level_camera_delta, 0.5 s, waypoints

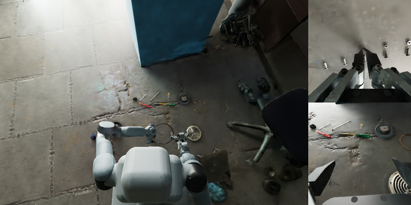R 192 1327 219, -11 59 80, 99 -2 15, 101. L -38 1543 193, -1 100 1, -99 -1 17, 6. Camera 1554, 0 94 33, 100 0 0

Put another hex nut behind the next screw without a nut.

L501499501500500500515
